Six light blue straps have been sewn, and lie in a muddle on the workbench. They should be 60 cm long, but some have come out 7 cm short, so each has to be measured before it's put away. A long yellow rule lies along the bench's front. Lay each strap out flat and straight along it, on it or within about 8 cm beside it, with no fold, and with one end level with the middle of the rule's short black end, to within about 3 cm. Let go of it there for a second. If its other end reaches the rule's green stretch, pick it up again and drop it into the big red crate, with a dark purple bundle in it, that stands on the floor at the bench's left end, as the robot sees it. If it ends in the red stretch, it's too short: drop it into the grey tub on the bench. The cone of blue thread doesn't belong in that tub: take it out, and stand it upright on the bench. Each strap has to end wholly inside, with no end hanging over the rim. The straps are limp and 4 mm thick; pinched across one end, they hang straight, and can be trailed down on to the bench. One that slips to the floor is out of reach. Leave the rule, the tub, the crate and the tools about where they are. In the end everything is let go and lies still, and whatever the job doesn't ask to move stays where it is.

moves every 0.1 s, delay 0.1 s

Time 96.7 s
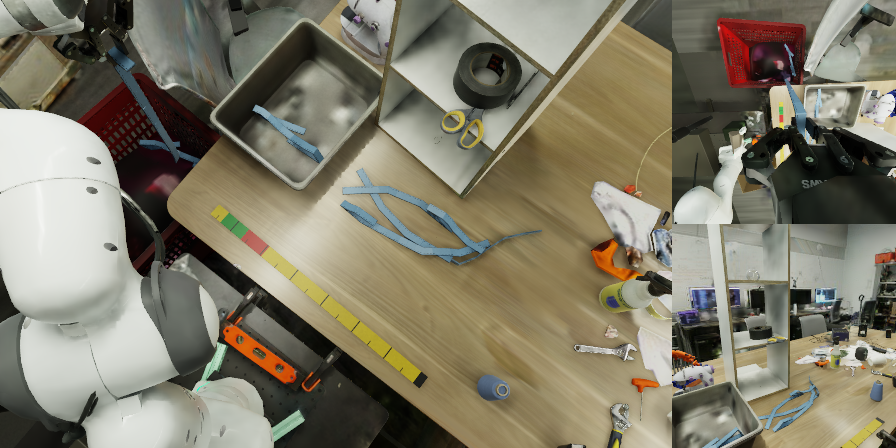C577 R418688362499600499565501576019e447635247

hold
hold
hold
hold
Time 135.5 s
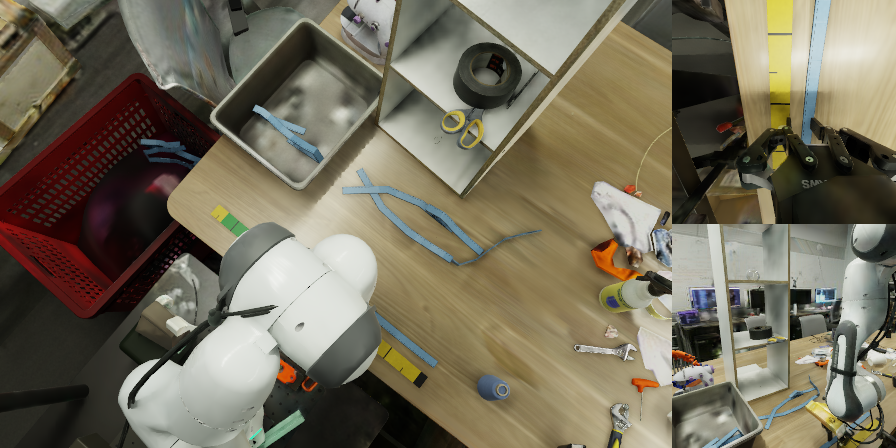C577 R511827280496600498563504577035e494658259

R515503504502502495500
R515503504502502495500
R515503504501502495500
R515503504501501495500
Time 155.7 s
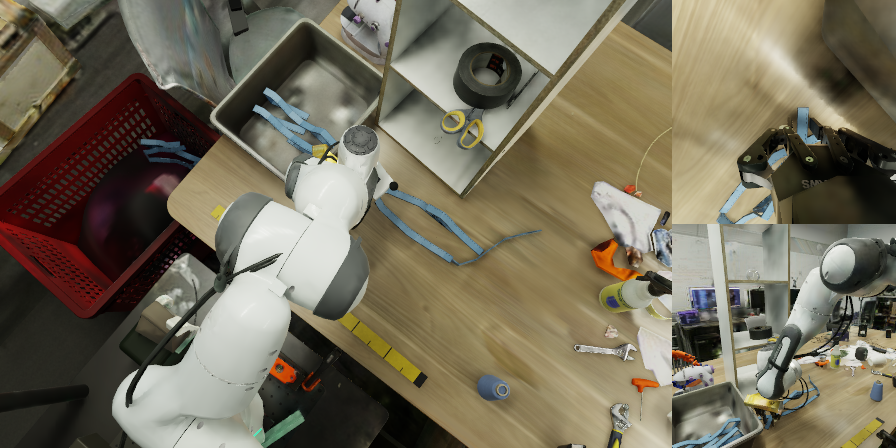C577 R518827348499600500500500600032e490675277

R500502503
R500501502
R500501502
R500501502
R500501502
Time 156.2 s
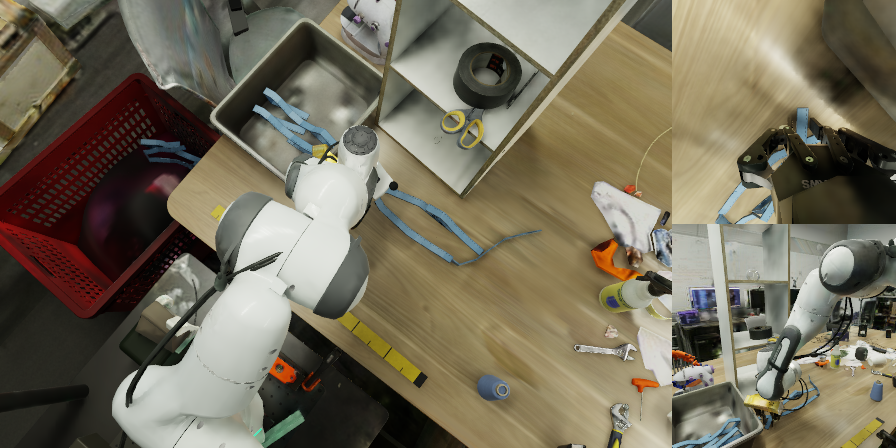C577 R518827349499600500500500600032e490675278

hold
hold
hold
hold
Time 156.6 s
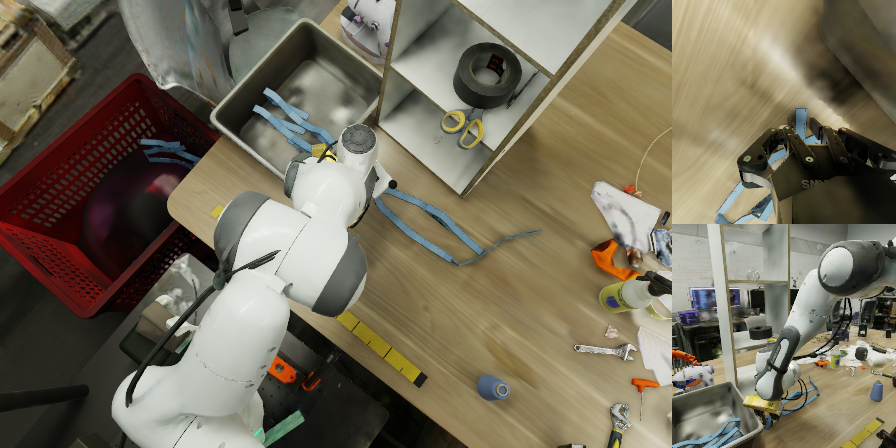C577 R518828349500600500499500600032e490676278

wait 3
R500500499500501500468
R500500499500501500468
R499501499500500500472
R498500498500500500480
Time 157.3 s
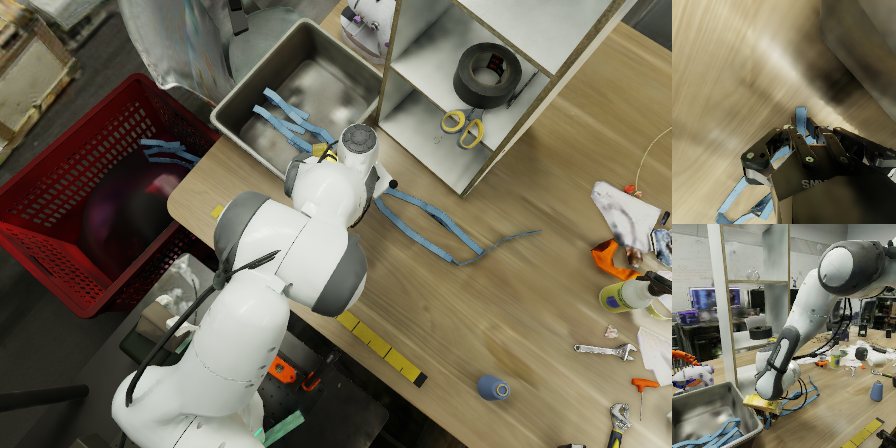C577 R518827350500600500500500600019e490676278

R498499497500500500482
R498499498500500500482
R497479497500500500482
R497459496
R490433487500497500490
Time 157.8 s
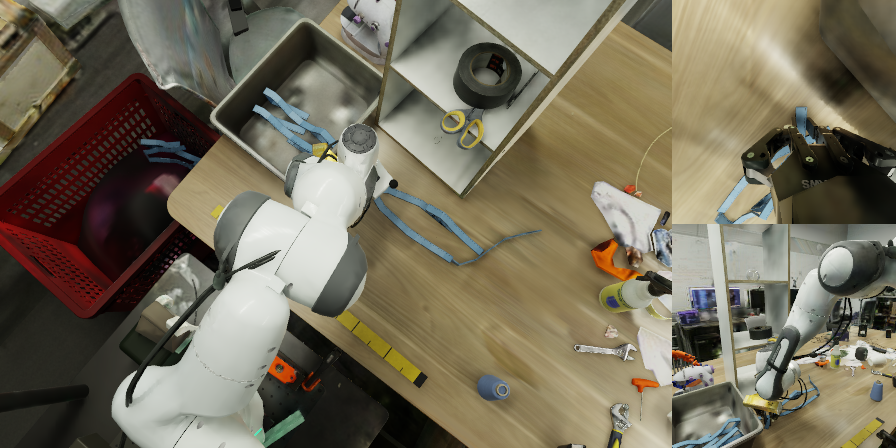C577 R519824351501600501500499600019e488671276

R480412475499495501490
R465404456498485502490
R455404441497475502490
R449409429497468502490
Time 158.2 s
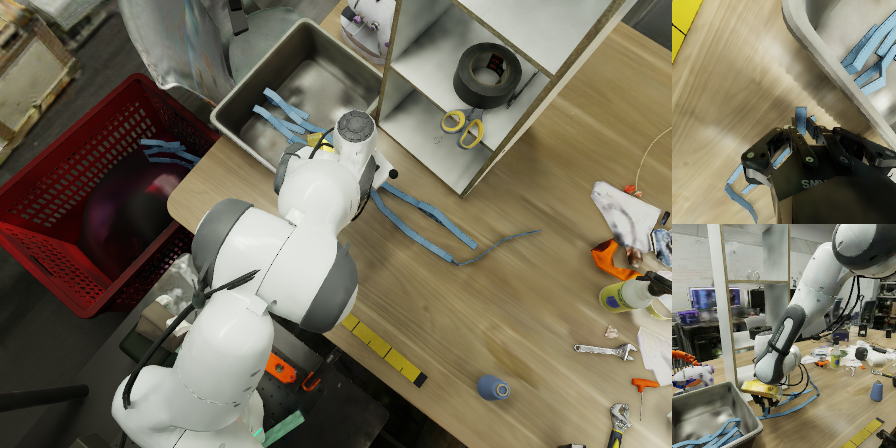C577 R514804348501600502489498599019e483658267

R448414422497465501490
R448417420497464501490
R449419420498463500490
R444420428498463500490
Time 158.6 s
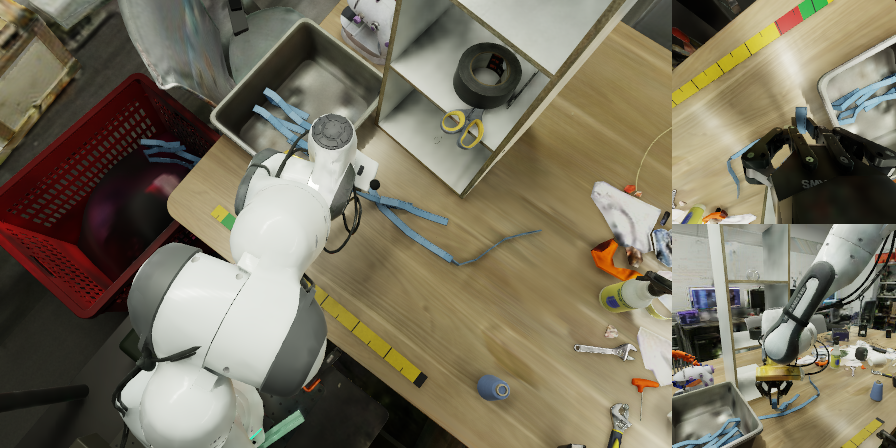C577 R501782333499600501456498590019e471640248

R440422435499462499490
R430432461499462498490
R423443484500463498490
R418459509500463498490
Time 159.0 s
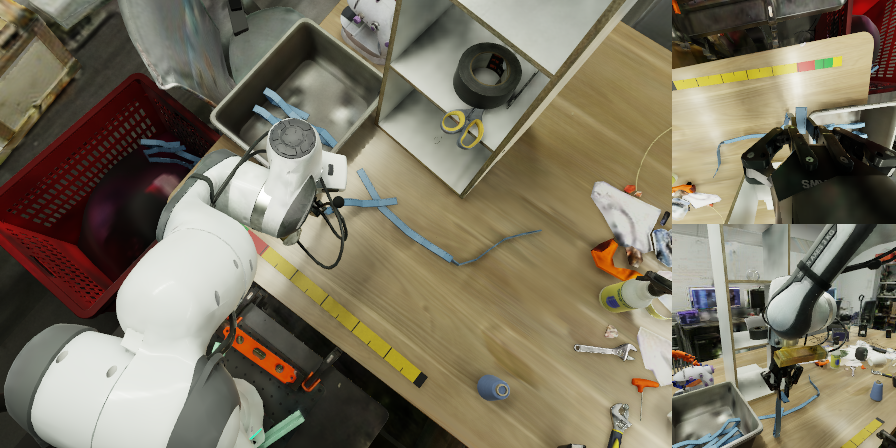C577 R482761324500600501426499567019e452631231

R417471525499463499490
R420479536499463501490
R423482544498463501490
R427482549498463501490
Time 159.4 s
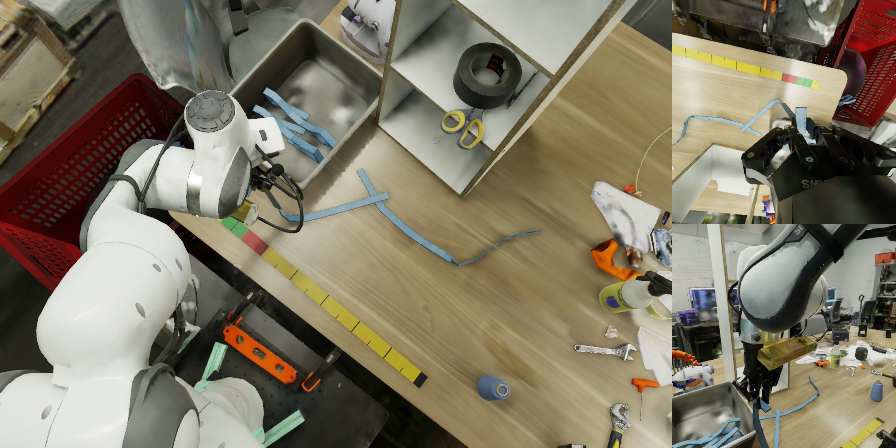C577 R454752335502600503405501533019e446630229

R427483552497462501490
R429477553496462501490
R430469553496462501490
R439455547497463501490
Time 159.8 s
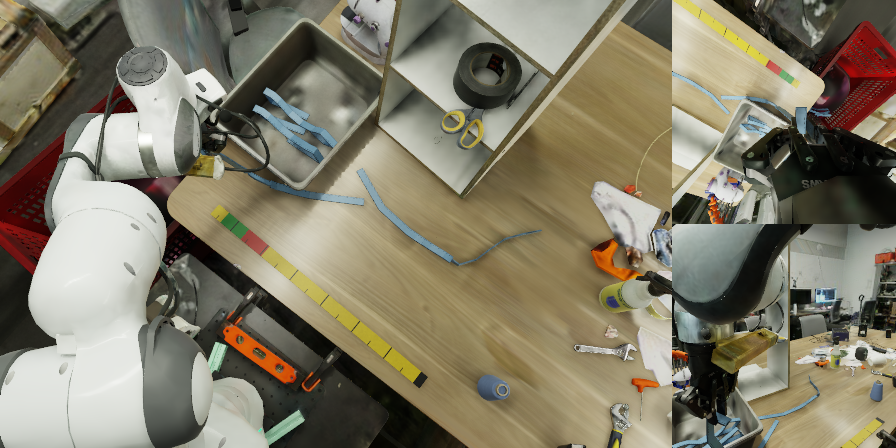C577 R432744350501600503400502497019e448632238

R447444542497464501490
R461432531497465501490
R471424524497465500490
R483418515498465500490
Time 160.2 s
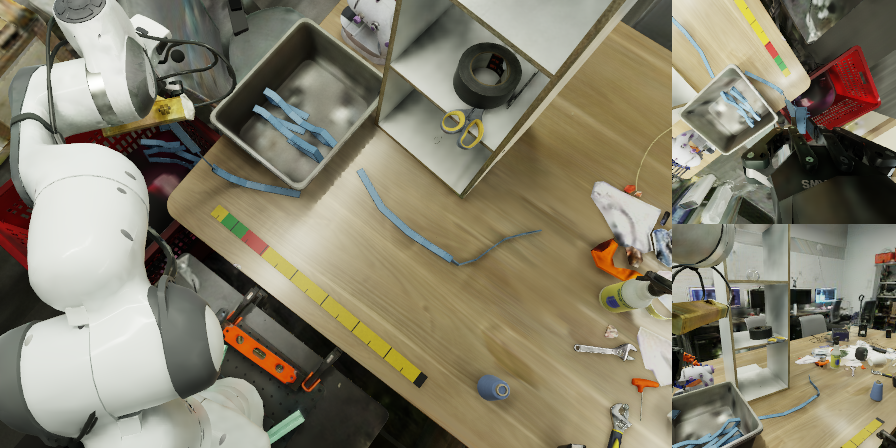C577 R420728359500600502405501468019e449634243

R490415508498465500490
R495415503498466500490
R497416500498466500490
R496431499498472501490
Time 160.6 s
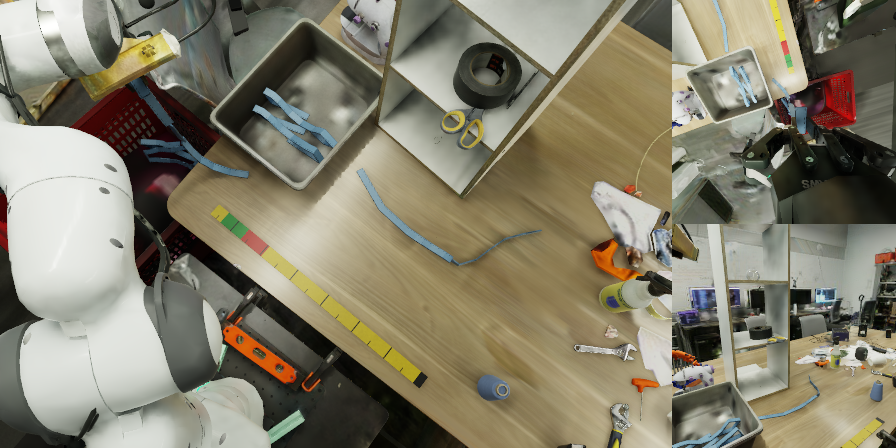C577 R419703361501600502420502440019e448634244

R496445498498477501490
R495465499498483501490
R495479500498487501490
R496490500498490501490
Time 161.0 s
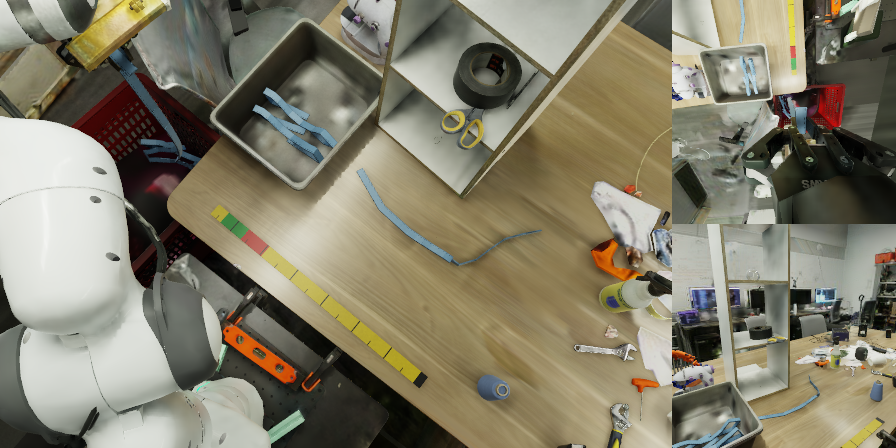C577 R419689361500600502431502427019e448634245

R496495500498493500490
R497497499498494500490
R496497498499495500490
R496496498499495500490
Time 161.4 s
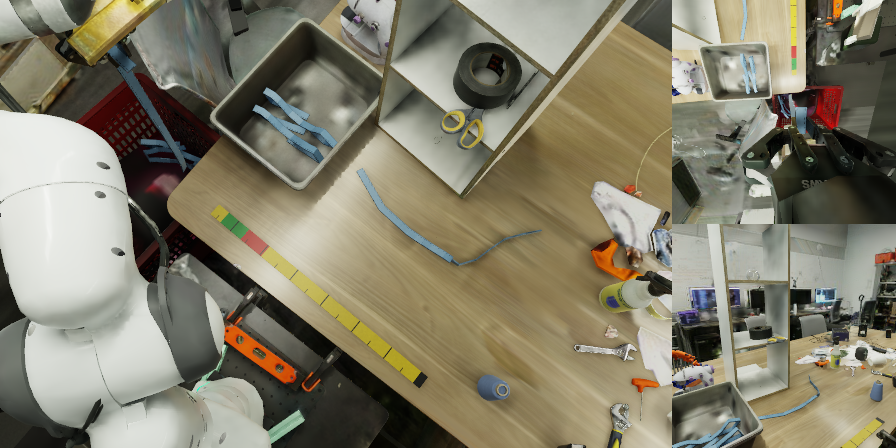C577 R418689362500600501433501426019e449635246

R497495497499495500490
R498496498499496500490
R499497499
hold
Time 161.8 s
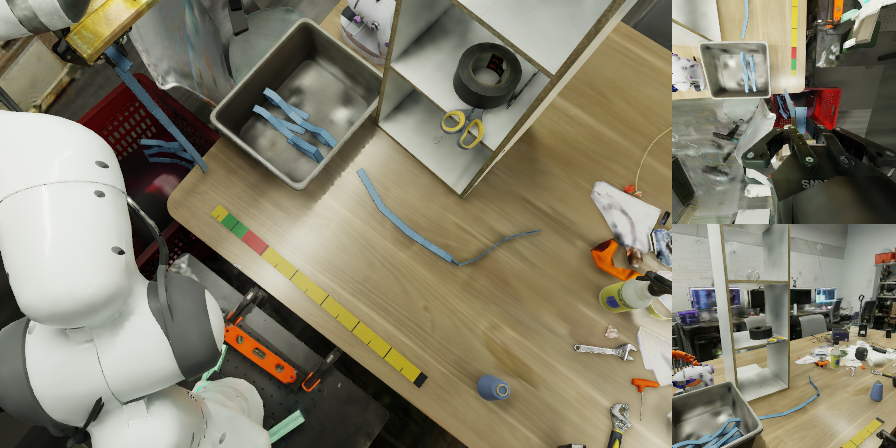C577 R418688361500600500436500424019e449635247

hold
hold
hold
hold
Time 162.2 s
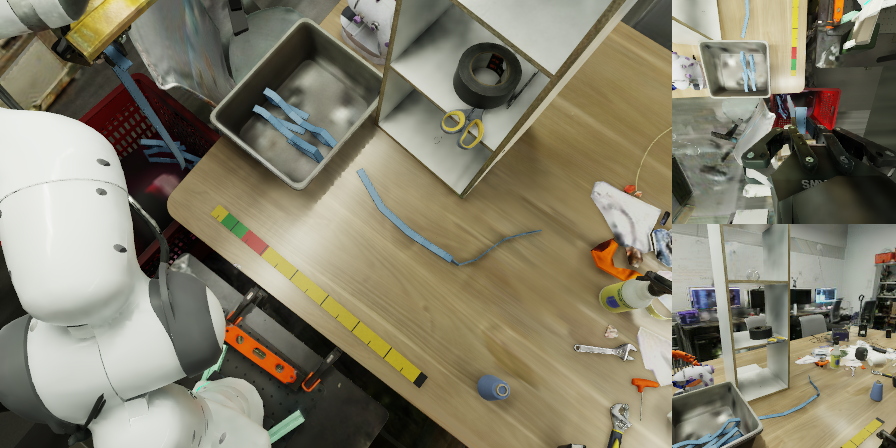C577 R418688361500600500436500423019e449635247

hold
hold
hold
hold
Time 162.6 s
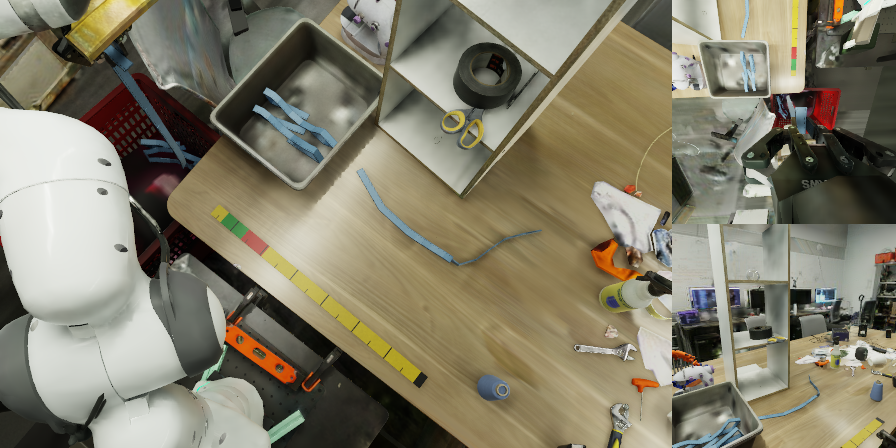C577 R418688361500600500436500423019e449635247

hold
hold
R512503491
R524505482
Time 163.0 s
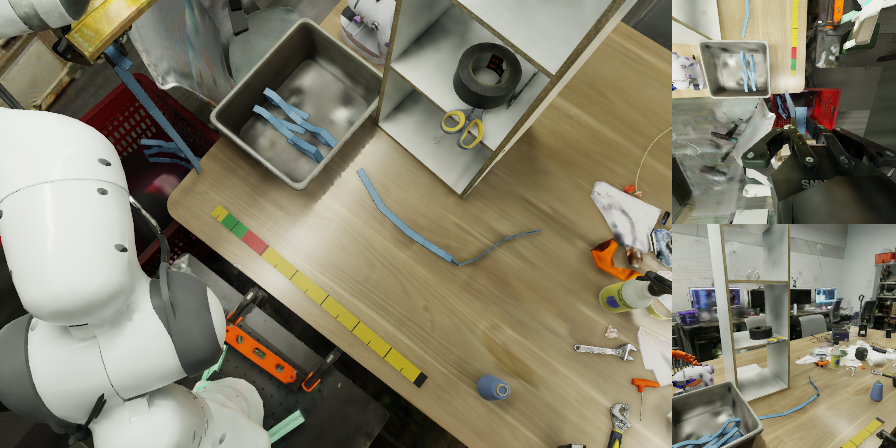C577 R418688361500600500436500423019e449634246

R540520468501501501490
R549534456
R558550448503502502490
R563562443505502502490
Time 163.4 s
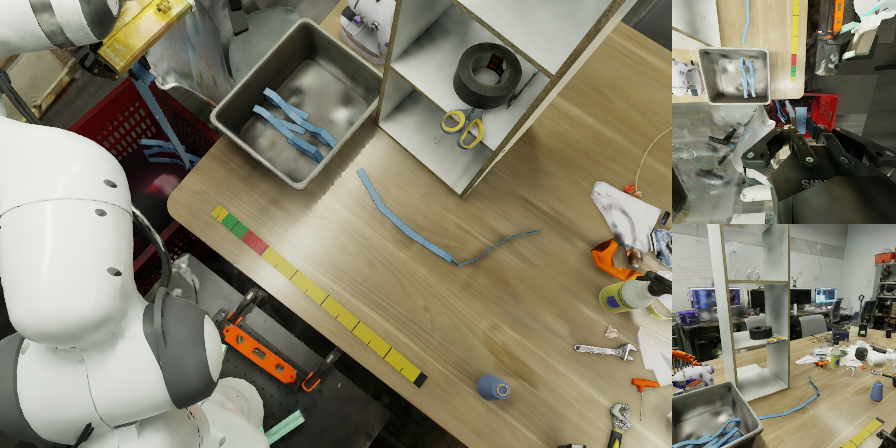C577 R430695354499600498437497422019e448632237

R564570440506503502490
R564573439506503502490
R562573439506503502490
R560572441507503502490
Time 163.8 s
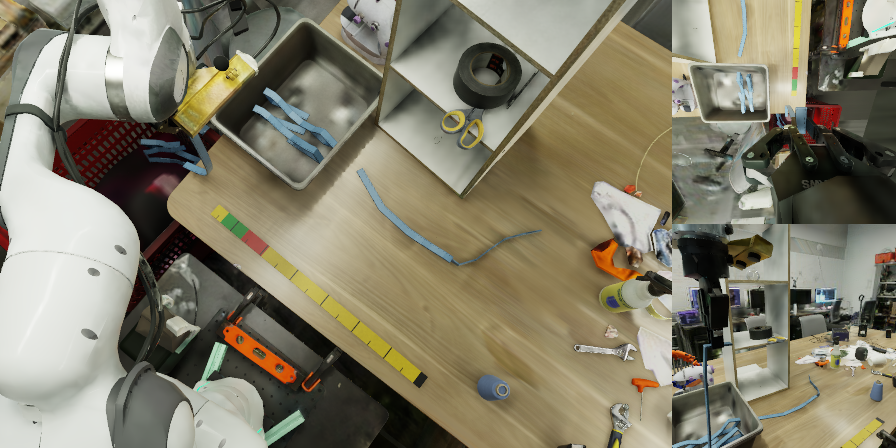C577 R451718337497600498437497422019e443630222

R558568444507503503490
R556565445507503503490
R555562447507503503490
R555560449507503503490
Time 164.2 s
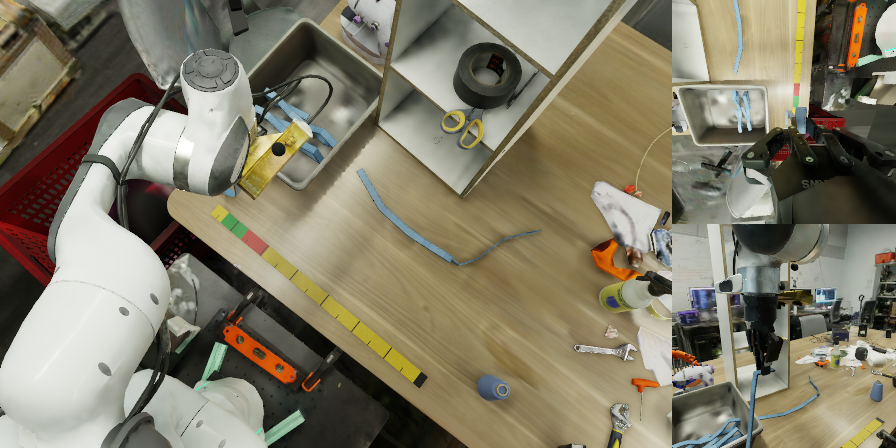C577 R467736324496600500437497422019e442629216

R554560450507503503490
R554560451507503503490
R553560451506502503490
R553561452506502503490
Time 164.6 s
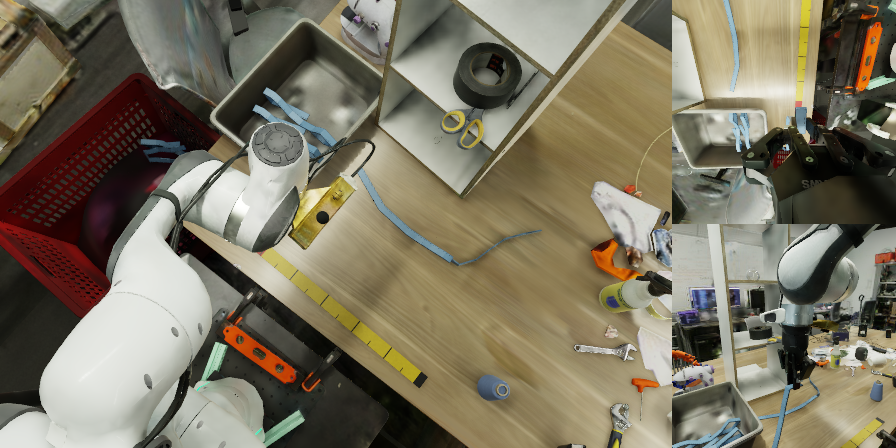C577 R484754309494600502437498422019e445629216

R553562453505503502490
R554563454504503501490
R554564454502503500490
R555564453501503499490
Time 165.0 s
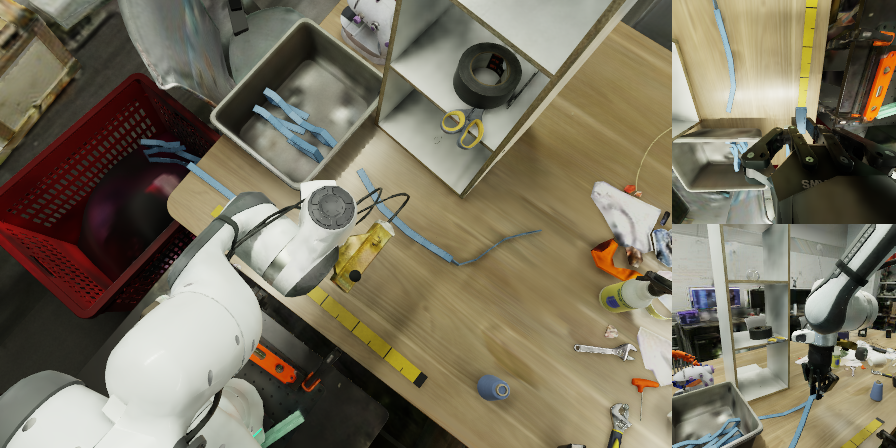C577 R500771295493600504437499422019e453629222

R557565452500502498490
R558565450499502497490
R559565449499502497490
R560565449499503496490
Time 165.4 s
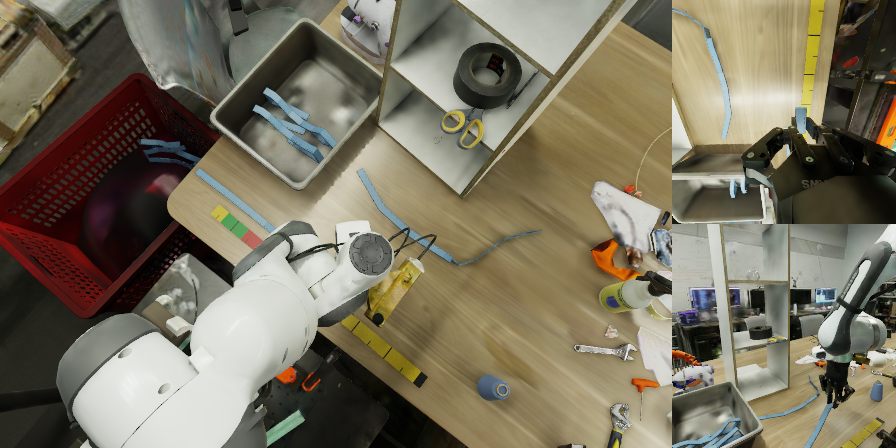C577 R516789281495600503437499422019e468633233

R561564451498503496490
R562564451498503496490
R557558456498503496490
R551551460499503497490
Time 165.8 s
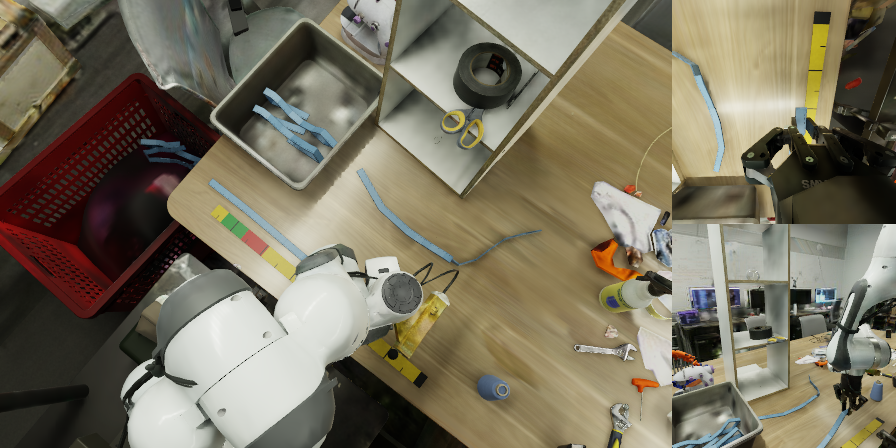C577 R534808265497600501437499422019e487643242

R545543466499503497490
R542537470500502497490
R541532471500502497490
R540530470500502497490
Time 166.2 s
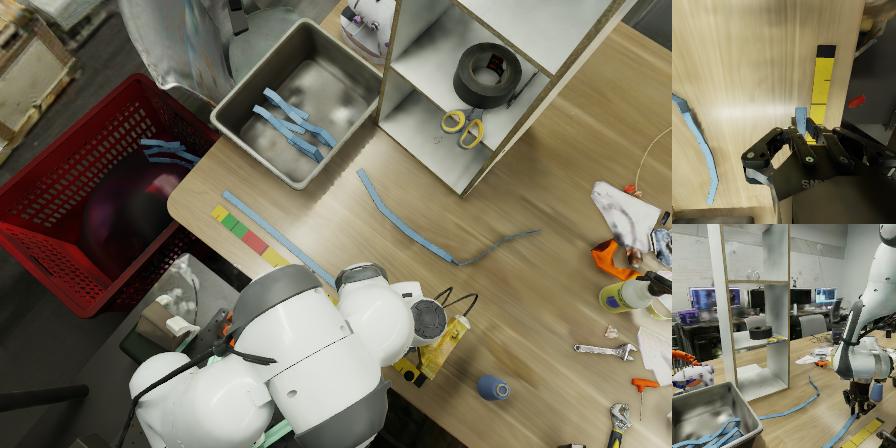C577 R544818257497600500437499422019e500652242

R538525470500502497490
R535521471500502497490
R531516474
R529513476
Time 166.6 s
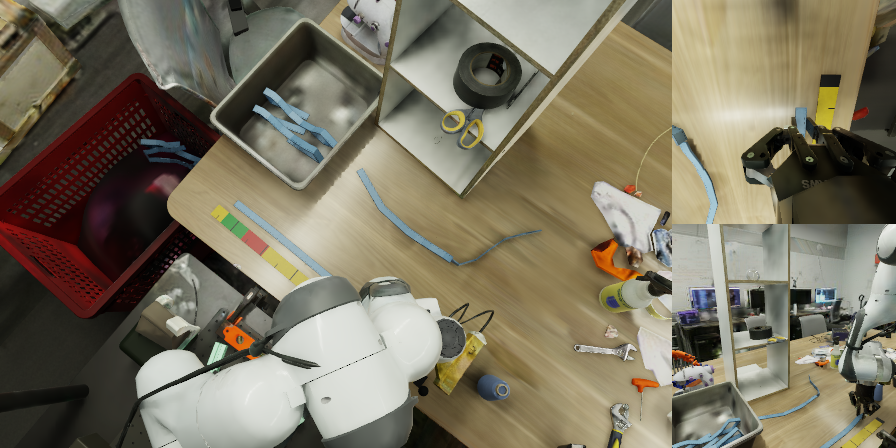C577 R554825249498600500436499423019e508659239

R523509481
R517506484
R510504489
R505502492
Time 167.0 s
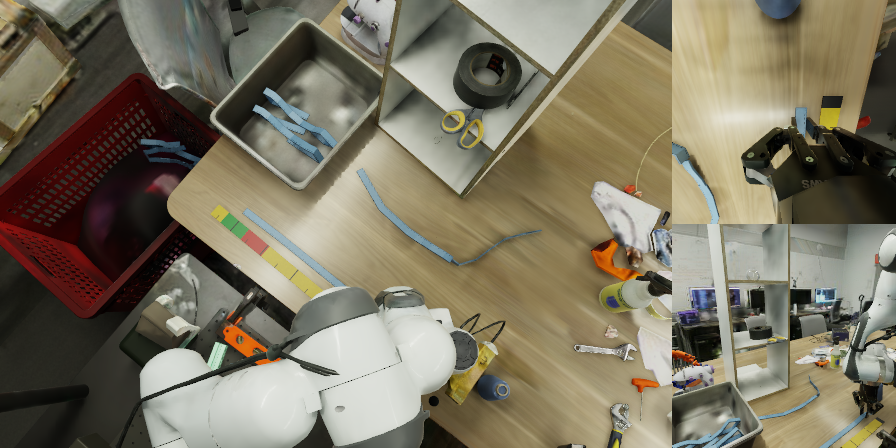C577 R559827246499600501436500423019e511661238

R503500493
R502499493
R501499493
R501499493
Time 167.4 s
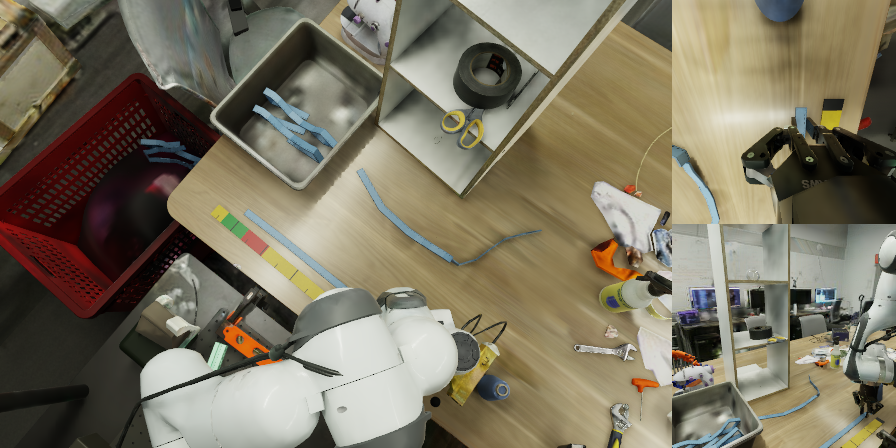C577 R559827245499600501436500423019e512662237

R501499494
R500499496
R500499498
hold
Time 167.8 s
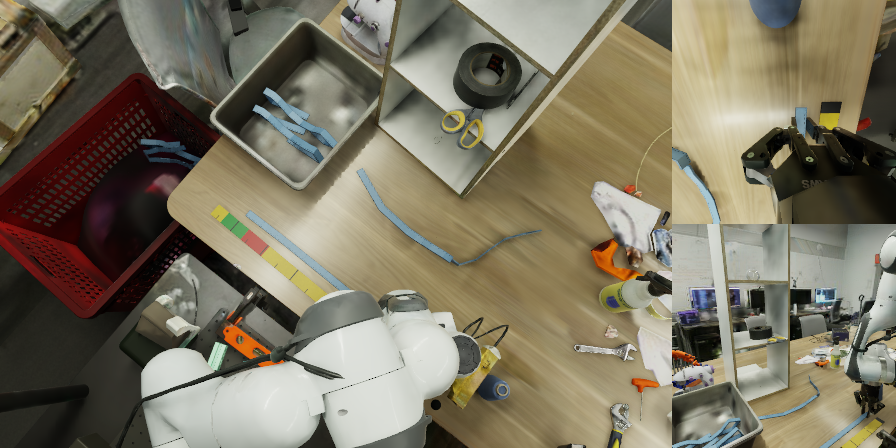C577 R560827244500600501435500424019e512662237

R498500499
R498500500
hold
hold
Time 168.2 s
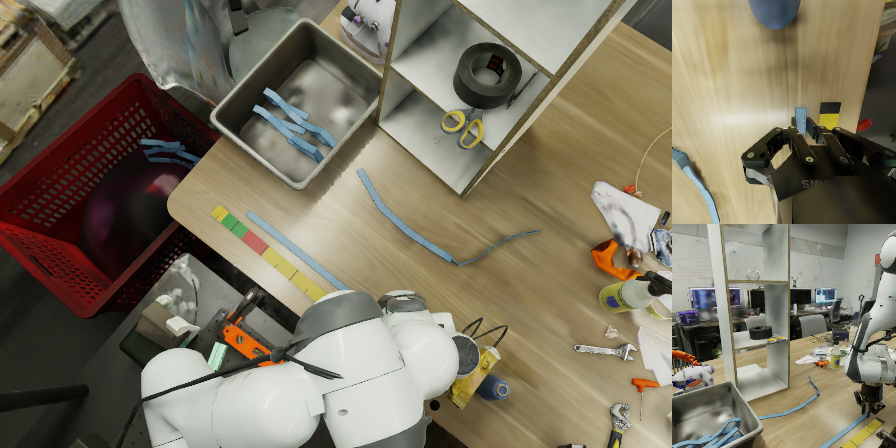C577 R560827244500600501435501424019e512662236

hold
hold
R499499501500500500517
R499499501500500500517
R494487504500500500517
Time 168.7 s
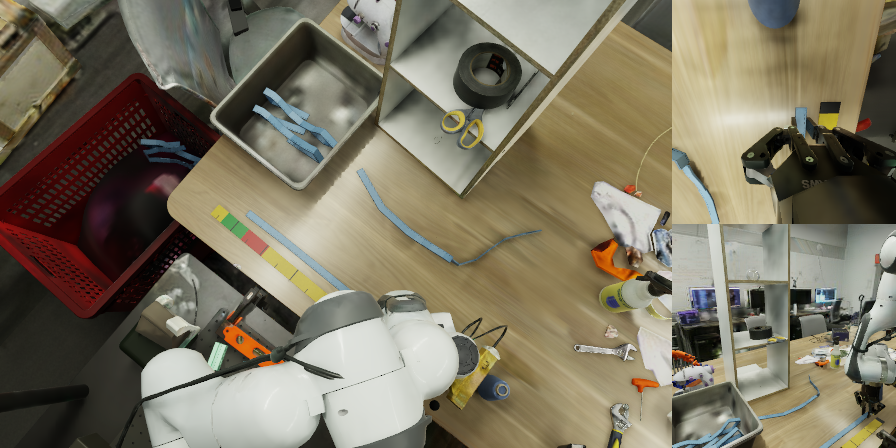C577 R560827244500600500435500424026e511661237

R490474508500500500509
R474471521
R460470532
R443476543
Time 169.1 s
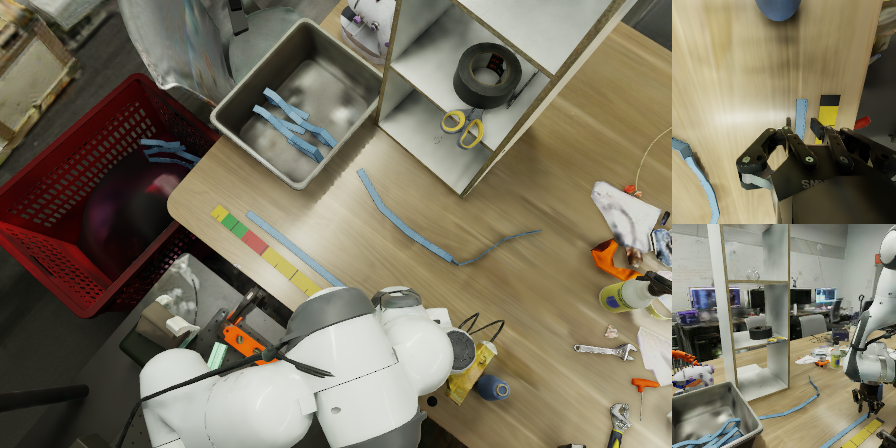C577 R555823249500600501436501423036e508658239

R433481550
R428485553
R428486553
R430486552
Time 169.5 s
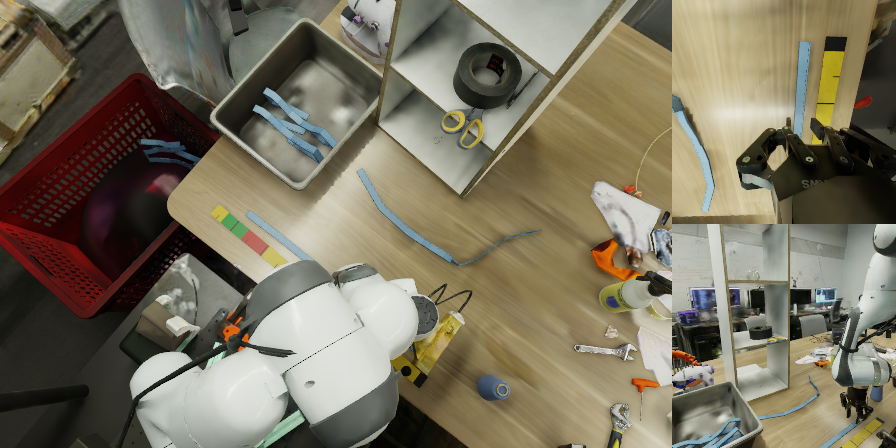C577 R532820267500600500438500422036e497653249

R432486552500503500500
R439488547501504500500
R446491543501504499500
R462501531501504499500
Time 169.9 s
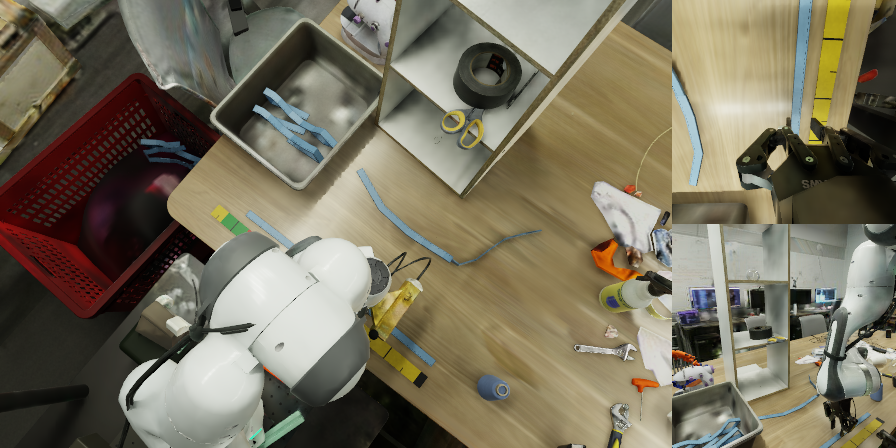C577 R513819282499600500438500421036e488651257

R475511521500504499500
R487517511500504500500
R495522506500505500500
R500523504500505500500
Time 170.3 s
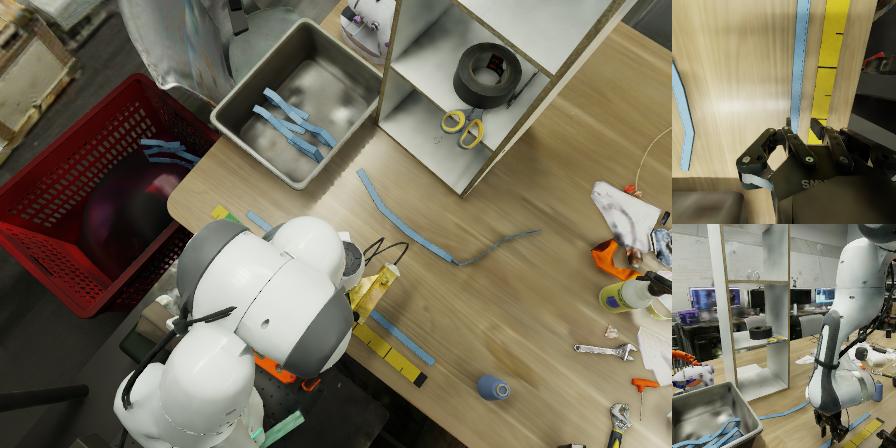C577 R507822285500600500438500421036e485653262

R503522505501504500500
R504518506501504500500
R505515506501504500500
R505511506501504501500
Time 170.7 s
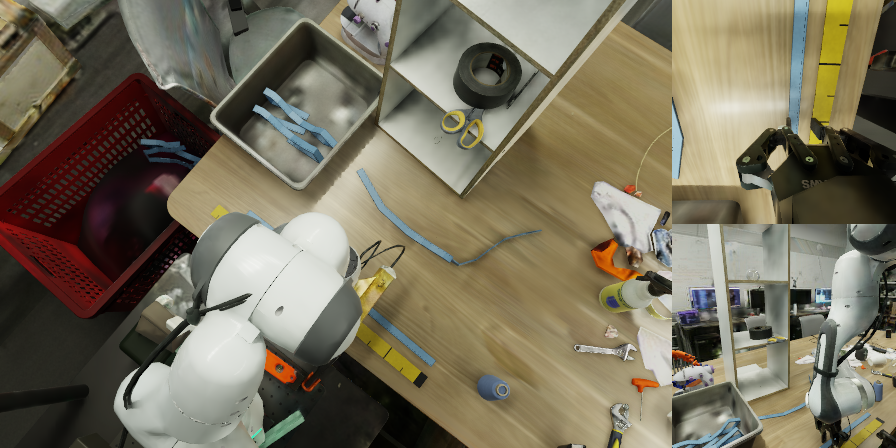C577 R506825285500600499438500422036e487656264

R505508506501504501500
R504505506501504501500
R504504506501503500500
R503503505501503500500
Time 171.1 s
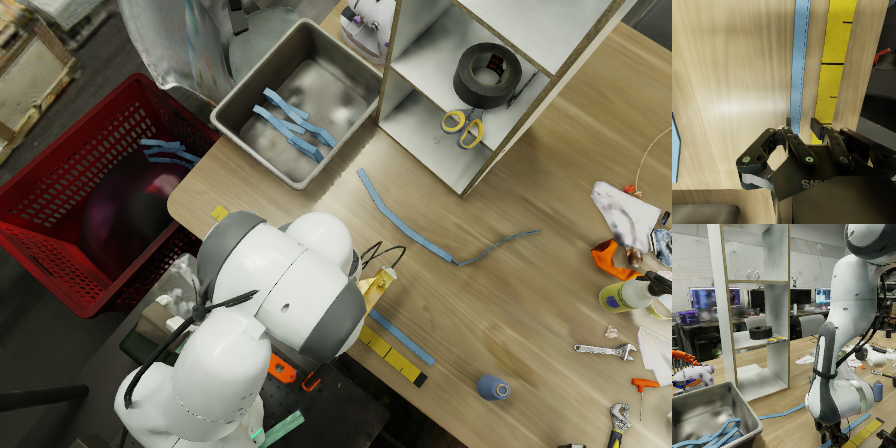C577 R507826286500600500437500422036e489658265

R503503505501503500500
R503503504501503500500
R503503503
R502502501
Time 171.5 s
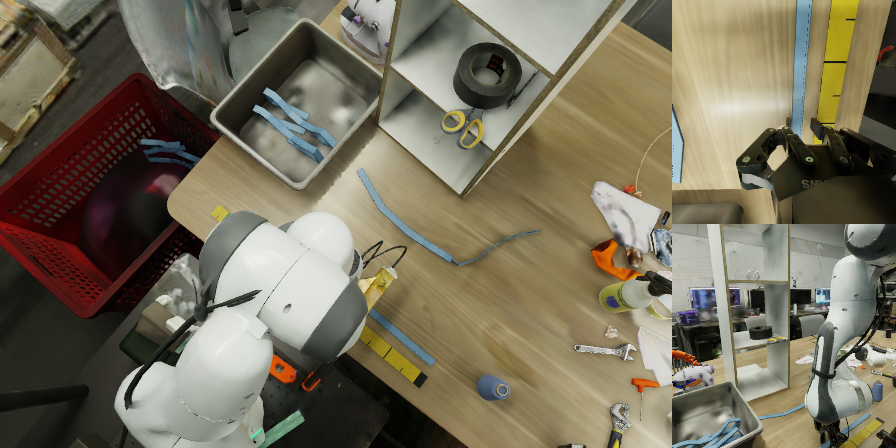C577 R507827287500600500436500423036e489658265

hold
hold
hold
hold
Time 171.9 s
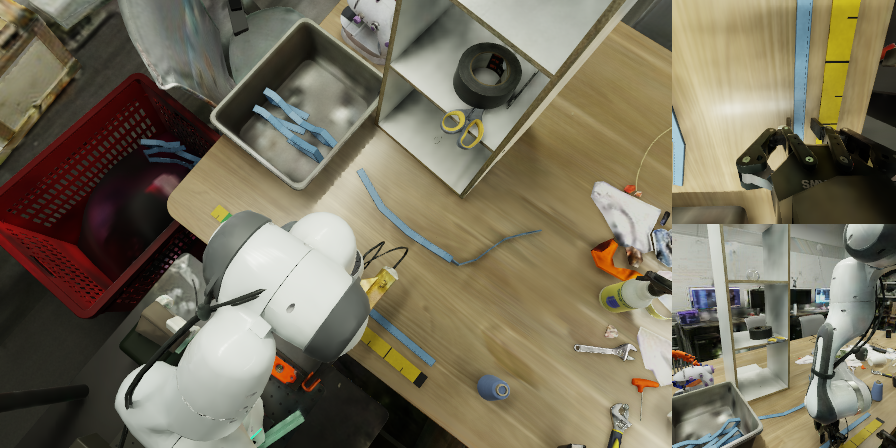C577 R508828287500600501435501424036e490659265

R500499500500499500465
R500499500499499500465
R500499500499499500468
R500499499499499500477
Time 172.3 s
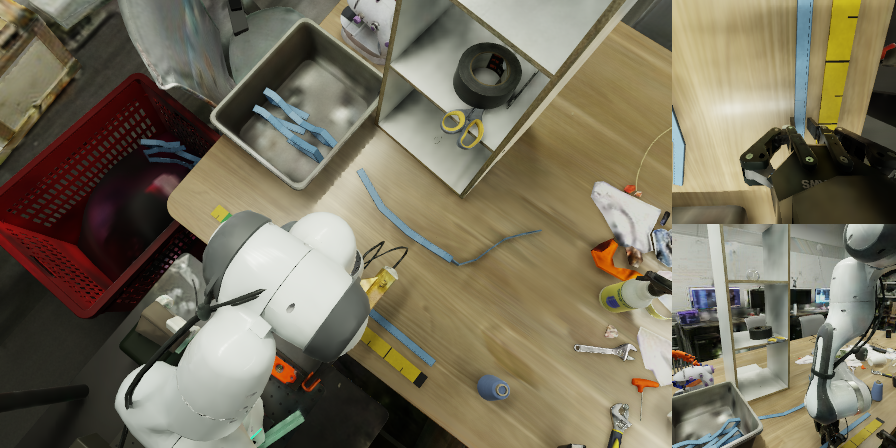C577 R508828287500600501435501424019e490659265

R499499499499499500481
R500499499499499500481
R500480499499500500481
R500461498
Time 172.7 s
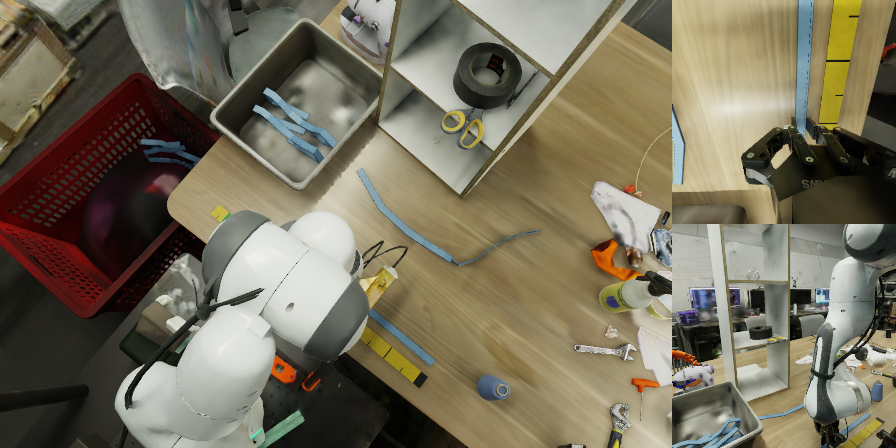C577 R508827287501600500435501424019e488657264

R498433499
R495410499
R484396503
R471391507
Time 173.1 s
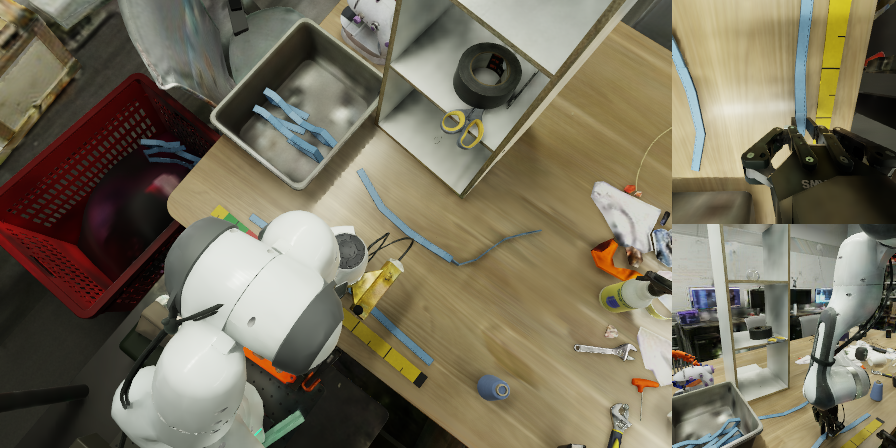C577 R510811289501600499436500423019e477646255

R453397513
R443407516
R436420520
R435430523
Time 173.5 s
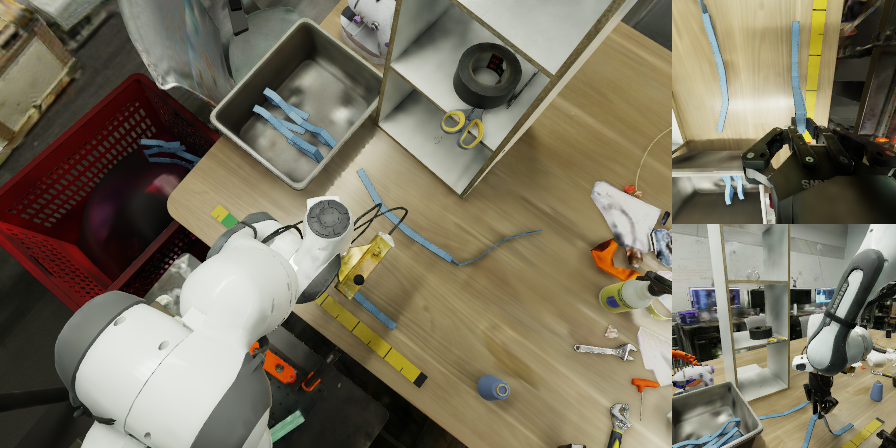C577 R497783298499600500436500423019e460632234

R434438527
R435442530
R437447535
R438450540
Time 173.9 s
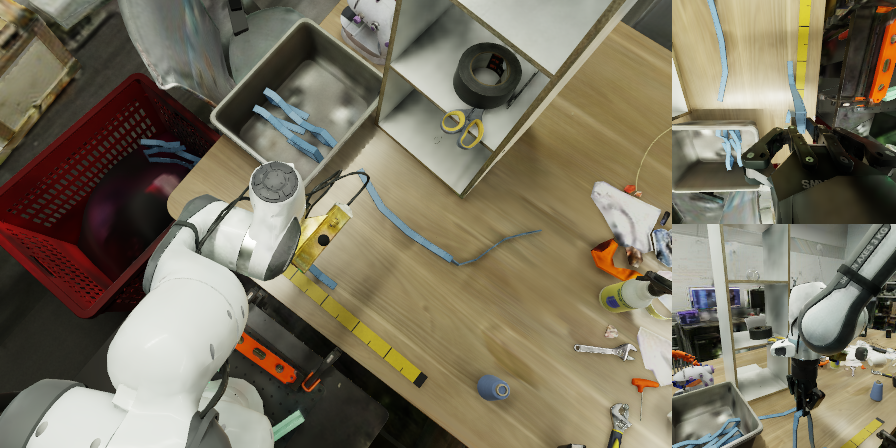C577 R475766309499600501437500423019e453629219

R437456544
R435462547
R434470551499503500490
R434478555498503500490
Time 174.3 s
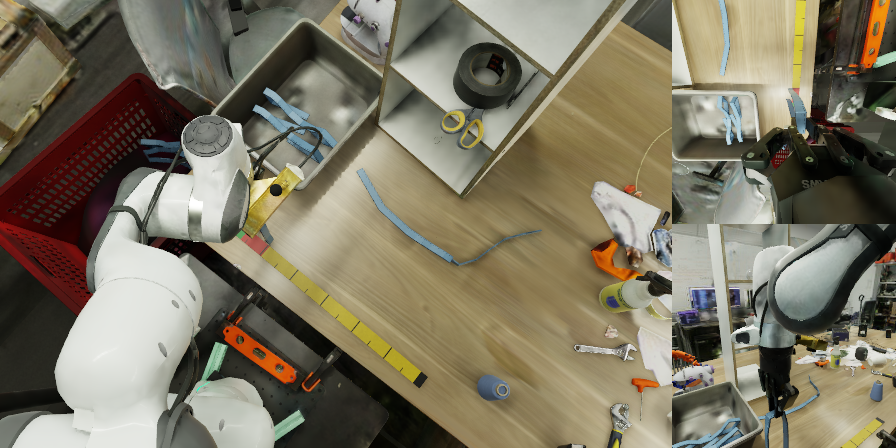C577 R454753323500600503437502422019e450629219

R433489559497503500490
R433497562496503499490
R433505565496503499490
R433509567496503499490
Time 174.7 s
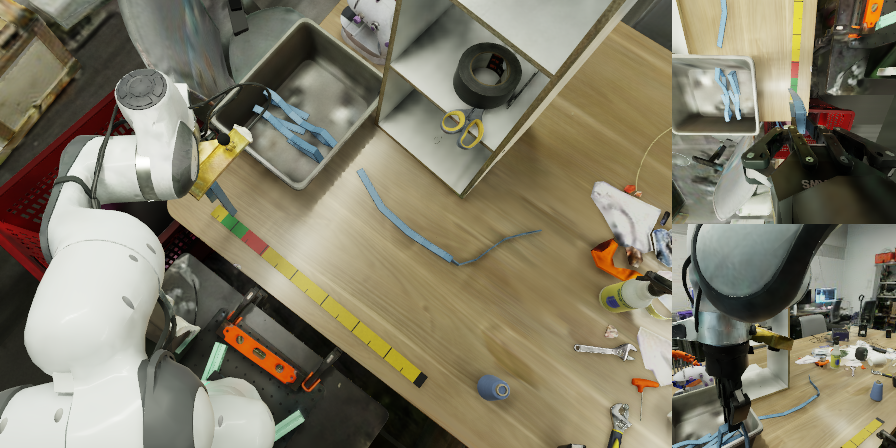C577 R432748339499600503437502422019e447631231

R435512568496503498490
R436513570497503497490
R437514571497503497490
R437514572498503497490
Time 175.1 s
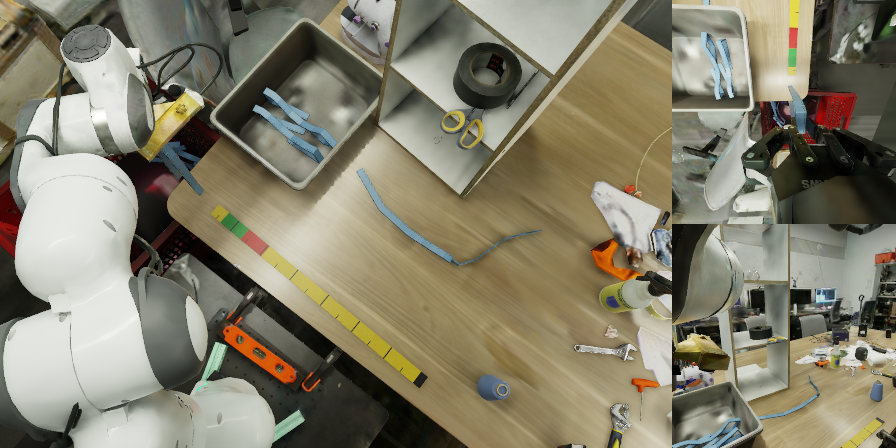C577 R409750356497600502437500422019e443637249

R438514573498503496490
R438513575498503496490
R440513574498503496490
R441513573499503496490
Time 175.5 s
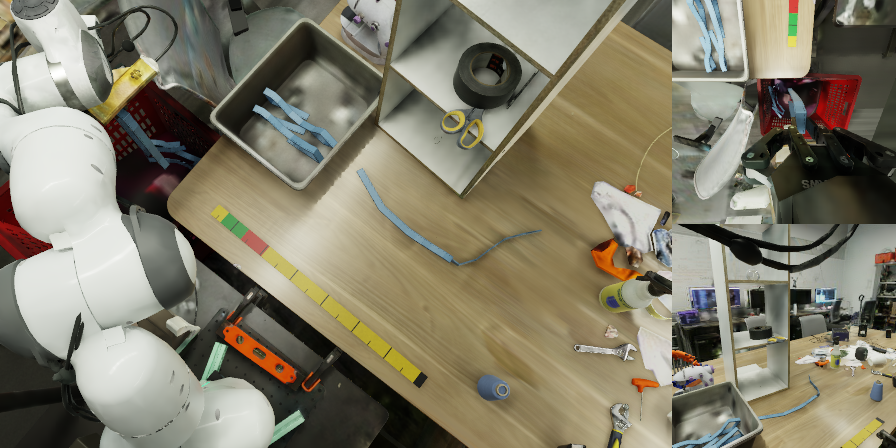C577 R388751373497600501438499422019e436649267

R456513562499503496490
R469513552500504496490
R485511540500504496490
R496508531500504496490
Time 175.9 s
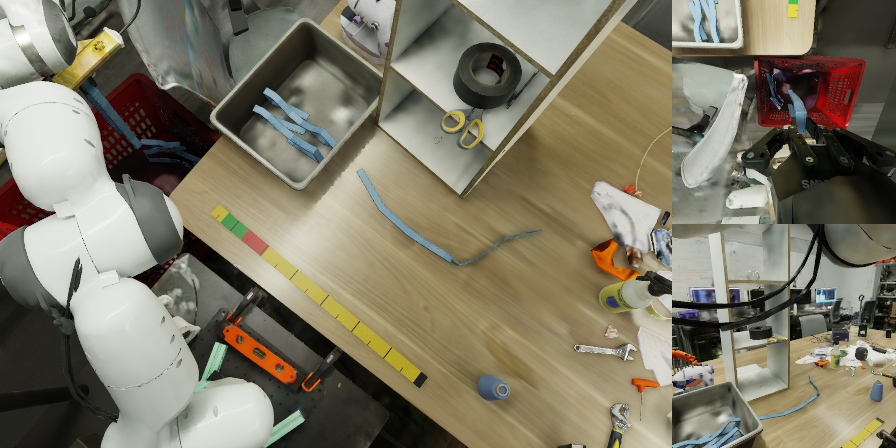C577 R372754386497600500438498422019e428665280

R504505523500504496490
R508503517501504496490
R510503513501504496490
R511503510501504496490
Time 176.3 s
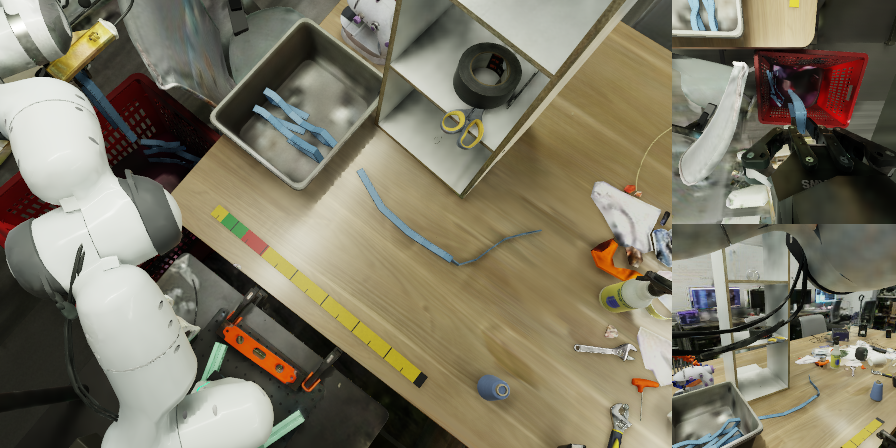C577 R371754389496600500438497422019e426670283

R511504508501503496490
R512504507500503496490
R510504506500503496490
R507503505500502498490
